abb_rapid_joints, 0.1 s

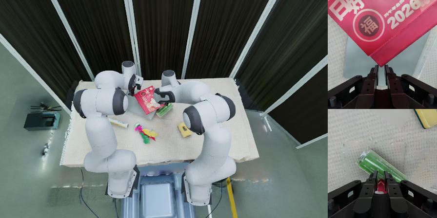R joints 19 18 7 -122 -3 139 76, 508 -5 110, -3 -1 -100, -100 6 3, 12. L joints 6 18 -5 -123 7 142 44, 572 269 111, 1 5 -100, -100 5 -1, 12. Camera -190 -17 1230, 50 2 -87, 8 -100 2
T_ROB_R: MoveAbsJ [18.7,18.4,7.1,-122.4,-2.8,138.6,76.1], vmax, fine, tool0;
T_ROB_R: g_MoveTo 12.4;
T_ROB_L: MoveAbsJ [6.5,18.1,-5.3,-123.1,7.2,141.6,43.6], vmax, fine, tool0;
T_ROB_L: g_MoveTo 12.1;

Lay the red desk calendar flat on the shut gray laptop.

T_ROB_R: MoveAbsJ [23.4,24.5,7.5,-114.0,-4.9,138.1,82.9], vmax, fine, tool0;
T_ROB_R: g_MoveTo 12.5;
T_ROB_L: MoveAbsJ [9.6,17.9,-6.1,-124.2,3.3,142.0,49.9], vmax, fine, tool0;
T_ROB_L: g_MoveTo 11.9;
